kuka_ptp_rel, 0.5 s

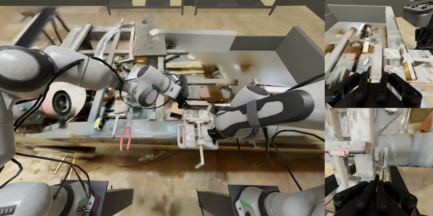R joints 39 0 -15 -164 26 154 -2, 281 -260 36, -18 12 -98, 0 -99 -12, 1. L joints 11 62 -53 -110 30 172 43, 491 -134 64, 0 -68 -73, -100 -2 2, 37. Camera 66 2 715, 51 2 -86, 2 -100 -1

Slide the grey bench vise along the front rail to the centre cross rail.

R: PTP_REL {A1 2.74, A2 2.07, A3 2.43, A4 2.94, A5 1.89, A6 -0.22, A7 3.46}
L: PTP_REL {A1 5.46, A2 -0.64, A3 -1.45, A4 -4.09, A5 1.11, A6 -0.03, A7 1.47}
L: GRIP(0.4)
